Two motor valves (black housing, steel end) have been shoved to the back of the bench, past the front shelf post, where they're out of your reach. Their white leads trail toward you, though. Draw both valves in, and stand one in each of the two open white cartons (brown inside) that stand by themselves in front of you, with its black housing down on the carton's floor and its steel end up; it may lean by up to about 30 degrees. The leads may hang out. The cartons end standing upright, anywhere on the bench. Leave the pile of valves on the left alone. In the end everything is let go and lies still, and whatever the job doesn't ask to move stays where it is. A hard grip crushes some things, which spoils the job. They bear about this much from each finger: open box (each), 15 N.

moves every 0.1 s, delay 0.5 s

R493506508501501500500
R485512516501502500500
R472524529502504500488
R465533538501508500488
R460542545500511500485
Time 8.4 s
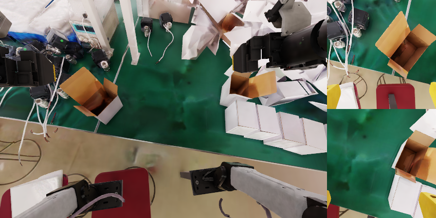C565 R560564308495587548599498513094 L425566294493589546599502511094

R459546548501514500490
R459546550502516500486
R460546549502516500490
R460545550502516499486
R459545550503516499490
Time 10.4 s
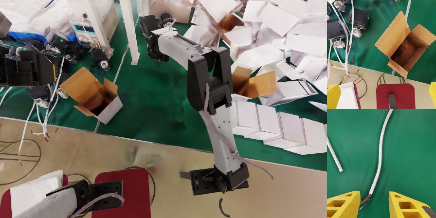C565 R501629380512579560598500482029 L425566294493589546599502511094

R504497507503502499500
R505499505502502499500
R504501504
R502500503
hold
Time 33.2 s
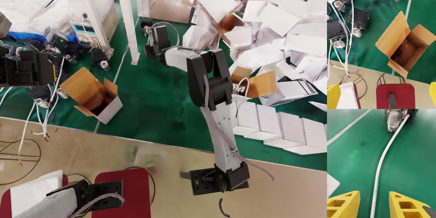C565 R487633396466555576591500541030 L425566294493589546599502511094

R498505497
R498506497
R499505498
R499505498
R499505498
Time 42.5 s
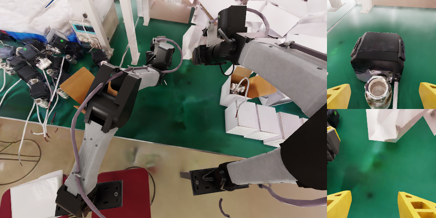C565 R544602352492576564599500513049 L498628386492535593600500509072

L491505503
L495504501
L500503500
L502502499
L502501499
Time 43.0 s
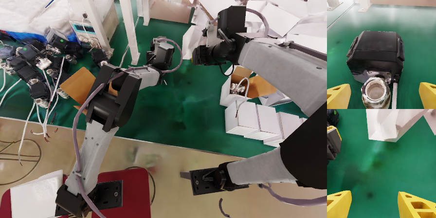C565 R544602352492576564599500513049 L498629387493536593600500508072

hold
hold
hold
L501500500500500500460
L501500500500500500460
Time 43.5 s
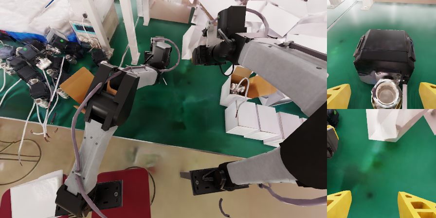C565 R544602352492576564599500513049 L496630388493537593600501508072

L501500500500500500460
L500500500500500500467
L499500500500499500473
L499500500500499500473
L499500500500499500473
L499489494
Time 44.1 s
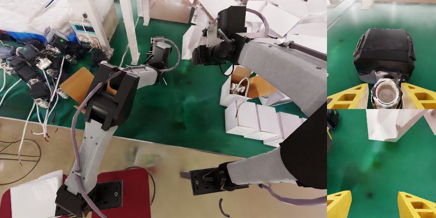C565 R544602352492576564599500513049 L496631388493538592600501507031

L500479488501500500490
L495462477
L492445467500501501490
L487435451498509509490
L485427440497517516490
L485422433496526521490
L486421431497531523490
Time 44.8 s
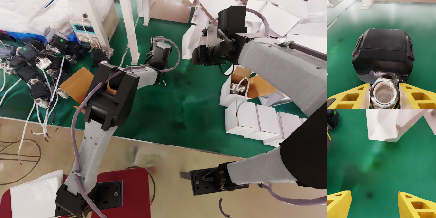C565 R544602352492576564599500513049 L496631388493538592600501507028

L487425429497534525490
L484433428496534526490
L482439428495535527490
L482443428495535527490
L484445428496536526490
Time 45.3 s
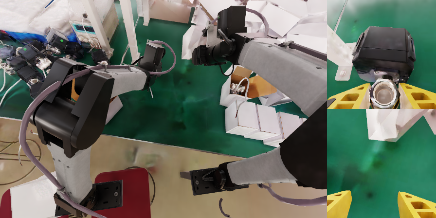C565 R544602352492576564599500513049 L489622362498555583597521488028

L485448427496537526490
L484452431495537525490
L484454436496536525490
L484453453498536523490
L483454465499535522490
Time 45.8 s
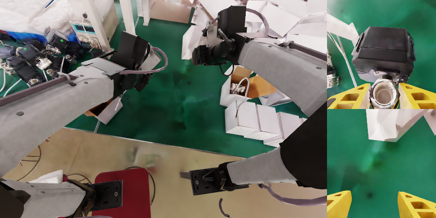C565 R544602352492576564599500513049 L480605330507575566569544443028

L479462480498534522490
L474470488497534524490
L469477502496532525490
L465485512494531526490
L465492521494529525490
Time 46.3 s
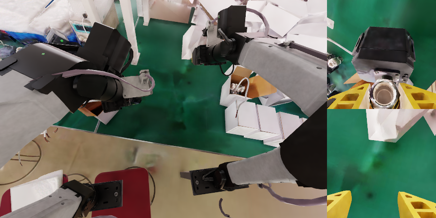C565 R544602352492576564599500513049 L470594300501590543520542411028

L466494523494527523490
L472492521496522519490
L477492517498518515490
L485491509501512509490
L490490504502507506490
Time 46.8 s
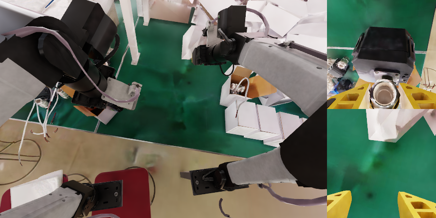C565 R544602352492576564599500513049 L460588297489595530473526408028

L494489503504503503490
L494489502504501502490
L495490502504500501490
L495490502504499501490
L496491501504499501490
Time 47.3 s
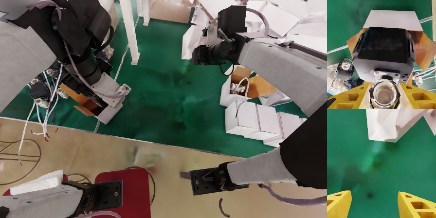C565 R544602352492576564599500513049 L452589304478594525448510415028

L497492500503499501490
L498494499
L499494499
L499495499
L499496499
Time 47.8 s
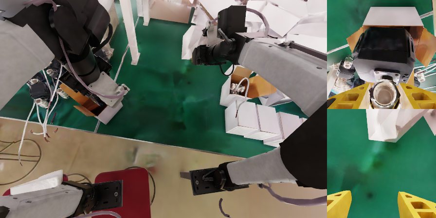C565 R544602352492576564599500513049 L451589304477594526445510417028

L500497499
hold
hold
hold
hold
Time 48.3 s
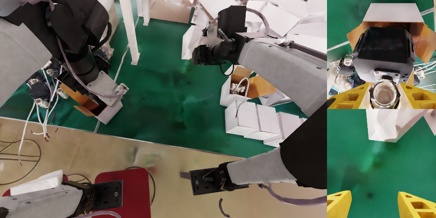C565 R544602352492576564599500513049 L450587304476593528446511417028

L493505503503500502490
L485509507507500504490
L483518504505500505490
L485527497500500506490
L494531495497501504490
L499530495496502503490
L499533495494501502490
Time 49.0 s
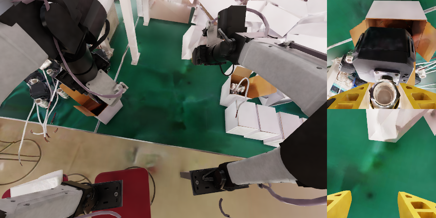C565 R544602352492576564599500513049 L450586306477592532446516417028

L498537495493501502490
L497546495488501502490
L497554495484501502490
L497559497482501502490
L498562495482502502490
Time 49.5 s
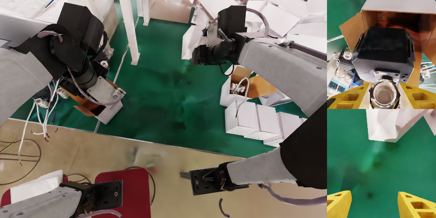C565 R544602352492576564599500513049 L446593307473589536446518417028

L500553493486502500490
L501544492490502500490
L501532492492501499490
L500526491492501499490
L500523491492501499490
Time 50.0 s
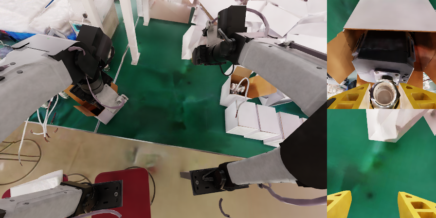C565 R544602352492576564599500513049 L445606308471592528446508416028

L501522491493501500490
L501521491493501500490
L501521491493501500490
L501517493494501500490
L502510496496501499490
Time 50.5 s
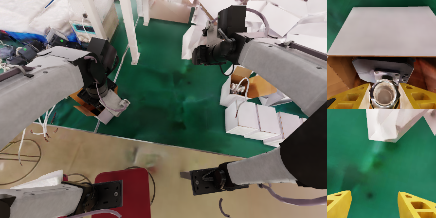C565 R544602352492576564599500513049 L445614308471592524446505416028

L501504499
hold
hold
hold
hold
L499500500500500500514
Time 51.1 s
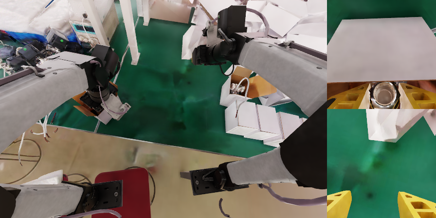C565 R544602352492576564599500513049 L445619306471594519446500416028

L499500500500500500514
L500500500500500500512
L500500499
hold
hold
L501489499
